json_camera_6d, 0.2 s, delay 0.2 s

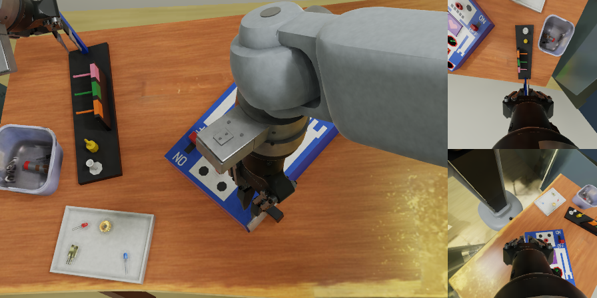R 34 80 816, -8 54 84, -65 -66 37, 14. L -247 -177 914, 11 -4 99, -97 22 12, 16. Camera 850, -19 -37 -91
{"right": {"position": [0.034, 0.080, 0.816], "rotation": [-0.755, 0.517, -0.404, -0.652, -0.662, 0.370], "gripper": 0.014}, "left": {"position": [-0.247, -0.177, 0.914], "rotation": [0.224, 0.974, 0.015, -0.968, 0.221, 0.118], "gripper": 0.016}}

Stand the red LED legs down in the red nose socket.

{"right": {"position": [-0.012, 0.080, 0.827], "rotation": [-0.799, 0.416, -0.433, -0.578, -0.730, 0.365], "gripper": 0.015}, "left": {"position": [-0.247, -0.177, 0.914], "rotation": [0.224, 0.975, 0.015, -0.968, 0.220, 0.118], "gripper": 0.016}}
